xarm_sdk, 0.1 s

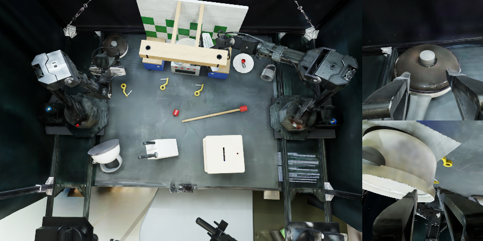R 219 -7 137, 1 66 -75, -93 -27 -25, 25. L 275 357 73, 97 0 -25, -1 -100 -3, 45. Camera -200 22 1029, 18 1 -98, 2 -100 -1
right.set_servo_cartesian([218.7, -6.8, 136.6, -161.8, 38.1, -62.5])
right.set_gripper_position(334)
left.set_servo_cartesian([275.1, 357.3, 73.1, -172.9, -75.6, -7.2])
left.set_gripper_position(598)

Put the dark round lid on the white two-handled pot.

right.set_servo_cartesian([219.0, -7.6, 136.4, -161.6, 38.0, -62.3])
right.set_gripper_position(341)
left.set_servo_cartesian([276.2, 361.2, 70.1, -166.4, -75.5, -13.1])
left.set_gripper_position(607)
